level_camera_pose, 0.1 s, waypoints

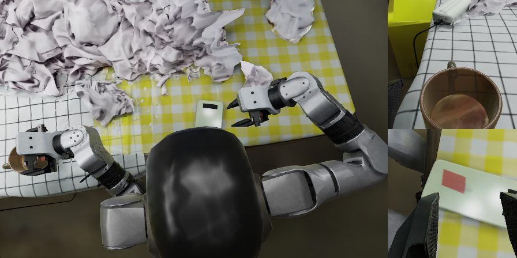R 95 604 152, -73 67 -17, -21 2 98, 40. L -415 618 62, -95 26 -19, -19 1 98, 81. Camera 755, 0 98 20, 100 0 0
R524651288427567483479502598040 L396654265405526481481501598081

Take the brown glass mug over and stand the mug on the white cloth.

done
